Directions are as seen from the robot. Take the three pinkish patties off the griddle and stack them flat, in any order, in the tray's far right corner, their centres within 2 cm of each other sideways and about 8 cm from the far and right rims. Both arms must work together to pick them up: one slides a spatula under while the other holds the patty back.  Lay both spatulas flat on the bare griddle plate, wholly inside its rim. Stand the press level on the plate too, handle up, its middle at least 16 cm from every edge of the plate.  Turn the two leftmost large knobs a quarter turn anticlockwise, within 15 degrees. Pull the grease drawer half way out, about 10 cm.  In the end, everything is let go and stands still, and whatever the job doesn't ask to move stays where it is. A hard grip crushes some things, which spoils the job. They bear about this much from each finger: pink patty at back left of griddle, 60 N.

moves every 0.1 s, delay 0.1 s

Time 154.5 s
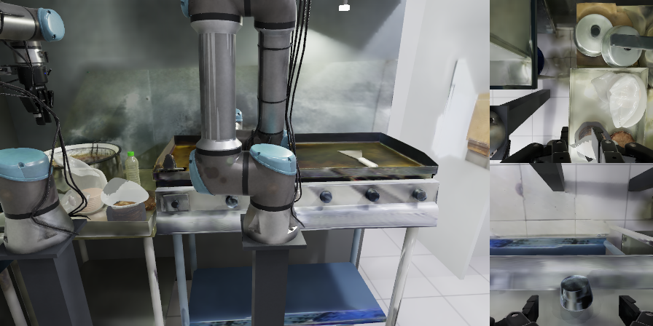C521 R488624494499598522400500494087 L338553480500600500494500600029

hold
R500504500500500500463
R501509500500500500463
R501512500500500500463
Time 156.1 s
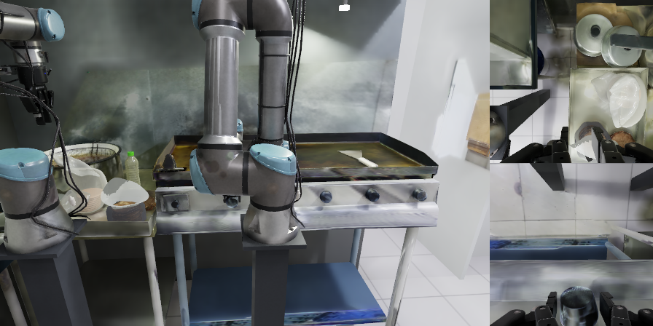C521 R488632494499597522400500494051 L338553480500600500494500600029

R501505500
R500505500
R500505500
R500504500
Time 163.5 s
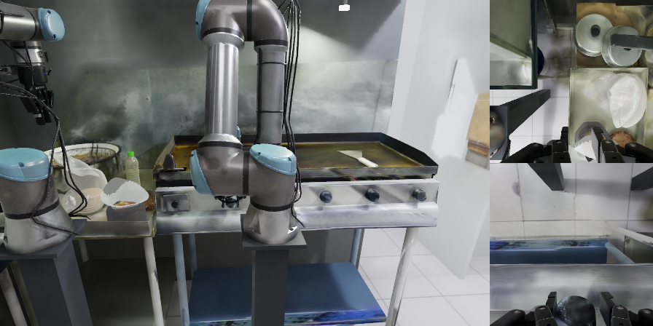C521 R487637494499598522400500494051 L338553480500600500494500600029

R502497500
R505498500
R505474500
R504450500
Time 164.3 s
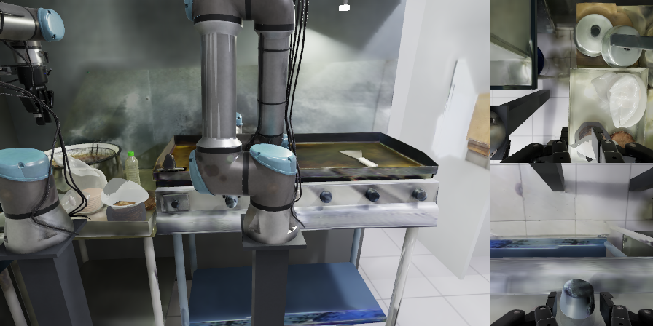C521 R488626494499598522400500494051 L338553480500600500494500600029

R500493500
R500497501
hold
hold
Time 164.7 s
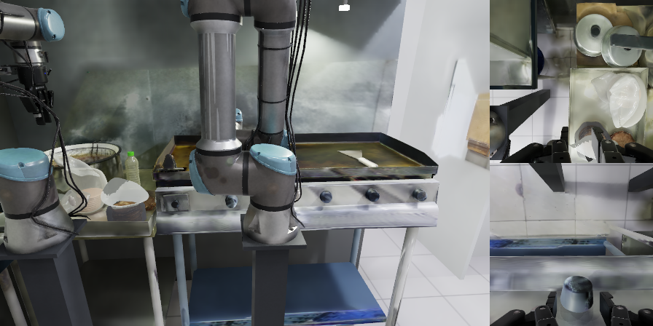C521 R488623494499598522400500494051 L338553480500600500494500600029

hold
hold
hold
hold
hold
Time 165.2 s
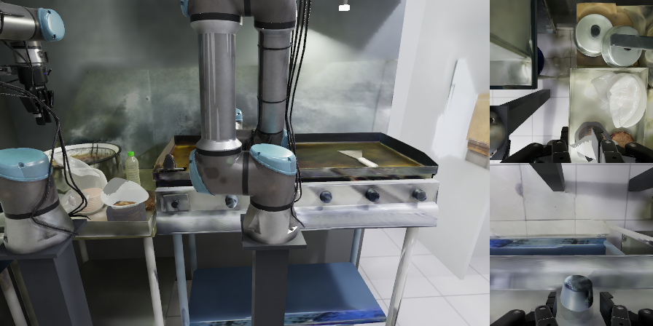C521 R488623494499598522400500494051 L338553480500600500494500600029

hold
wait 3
R503500500
R514500504
R529501509
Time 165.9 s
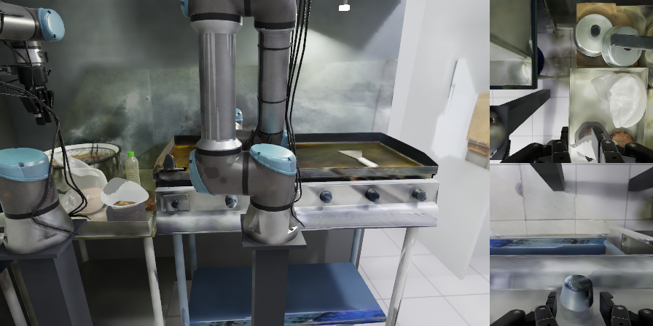C521 R488623495499597522400500494051 L338553480500600500494500600029

R547501513499500500500
R565502516
R580502515
R590502512
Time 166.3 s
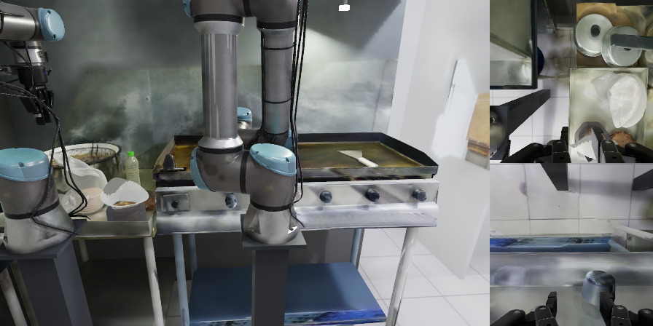C521 R498624497499598522400500494051 L338553480500600500494500600029

R595502506
R593502500
R587501495
R574501492501500500500
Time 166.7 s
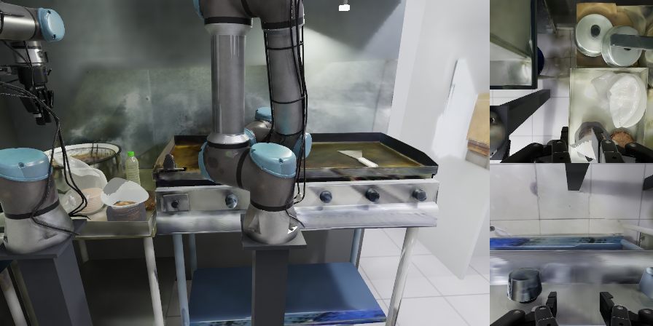C521 R520624500499598521400500494051 L338553480500600500494500600029

R556500492
R537500494
R522500496
R511500498
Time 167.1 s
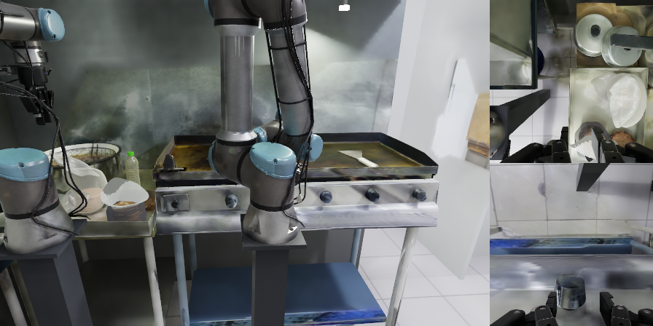C521 R535624498499598522400500494051 L338553480500600500494500600029

R505500499
R502500499
hold
hold
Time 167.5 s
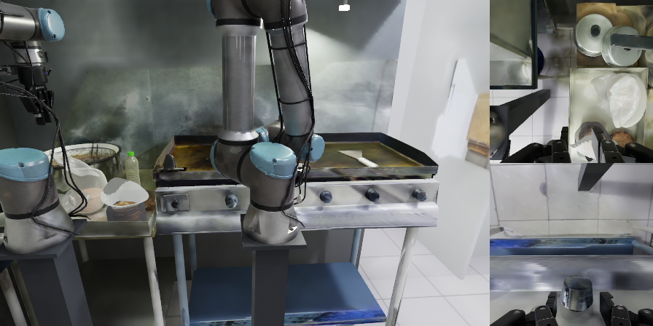C521 R537624498499597522400500494051 L338553480500600500494500600029

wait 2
R500505500
R500509500
R500512501
R500514501
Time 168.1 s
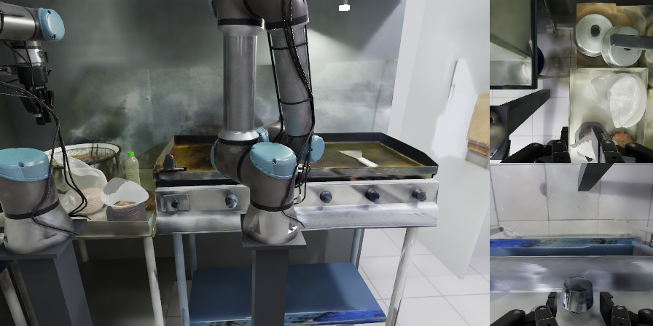C521 R537625497499597522400500494051 L338553480500600500494500600029

R500514501
R500514500
R500513500
R500512500
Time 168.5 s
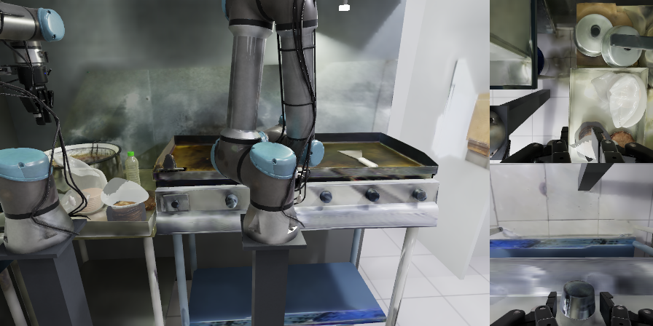C521 R537629497499597522400500494051 L338553480500600500494500600029

R501511500
R501510500
R501509500
R500508501
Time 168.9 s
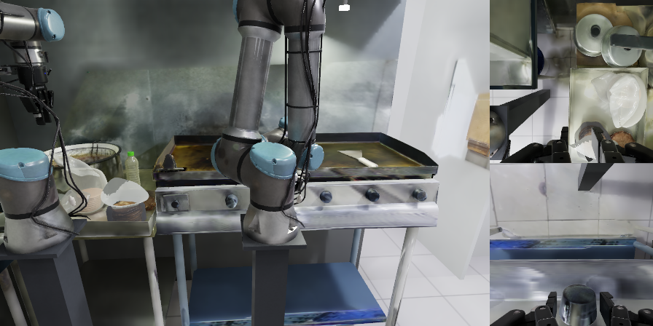C521 R537631497499597522400500494051 L338553480500600500494500600029

R500507501
R500506501
R500506500
R500505500
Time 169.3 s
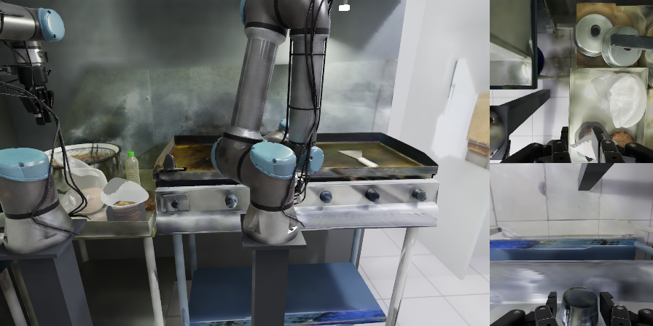C521 R537633498499597522400500494051 L338553480500600500494500600029

R500505500
R500505500
R500505500
R500504500
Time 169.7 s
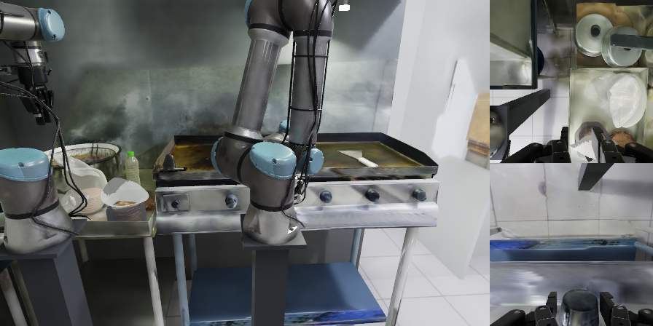C521 R537634497499597522400500494051 L338553480500600500494500600029

R500504500
R500504500
R501503501
R503502501
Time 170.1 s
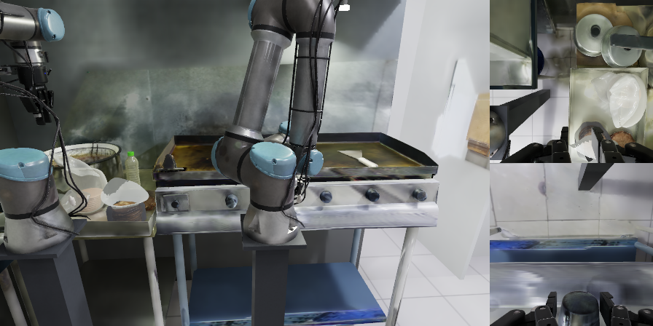C521 R537635497499597522400500494051 L338553480500600500494500600029

R503501501
R504500501
R503500501
R502500501
